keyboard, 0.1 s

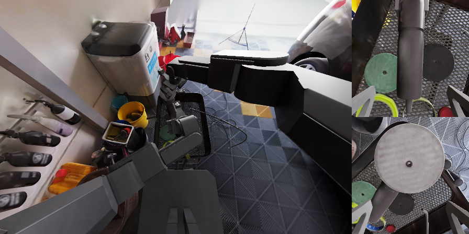R -16 482 441, -7 100 5, 64 1 77, 99. L 16 528 266, -16 87 47, 94 -1 34, 94. Base. Camera 656, -1 87 50, 100 1 0

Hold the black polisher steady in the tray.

L> a3 w8 i1 e1 j1 x1
